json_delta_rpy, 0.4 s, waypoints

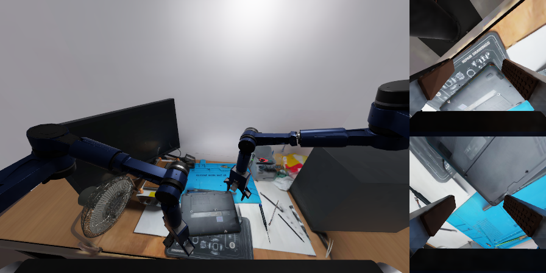R 413 -167 87, 0 -1 -100, 66 75 0, 75. L 210 89 87, 1 0 -100, 66 75 0, 75. Base. Camera 17 -2 730, 82 0 -57, 0 -100 1

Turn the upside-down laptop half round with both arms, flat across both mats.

{"right": {"position": {"x": -0.4, "y": -0.9, "z": 0.6}, "rotation": {"roll": 0.0, "pitch": 0.0, "yaw": 0.1}}, "left": {"position": {"x": 0.2, "y": 0.1, "z": 0.4}, "rotation": {"roll": 0.0, "pitch": 0.0, "yaw": -0.1}}, "base": {"forward": 19.2, "left": 4.9, "turn_left": 0.1}}
